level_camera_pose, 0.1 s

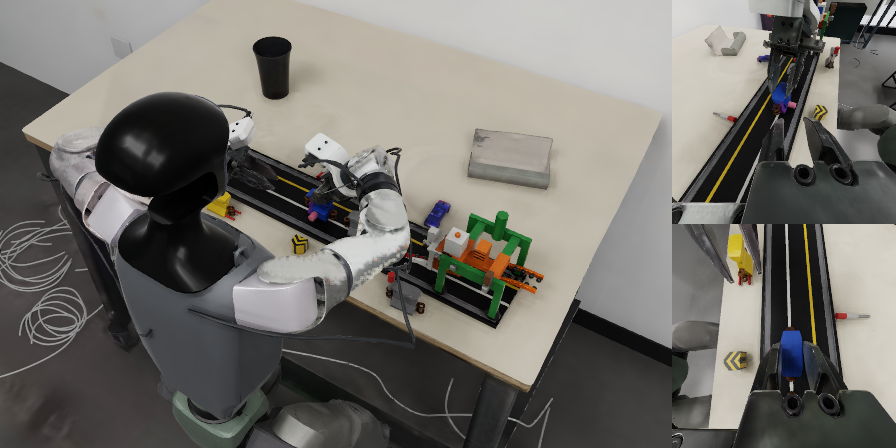R -30 861 867, -54 75 38, 56 -2 83, 22. L -116 827 872, 84 50 -20, -23 0 -97, 22. Camera 923, 0 73 68, 100 0 0
R492715467446575538556498583022 L471707468584550480477500403022

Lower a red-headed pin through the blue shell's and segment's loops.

R494717467447576538557498582000 L471707468584550480477500403023
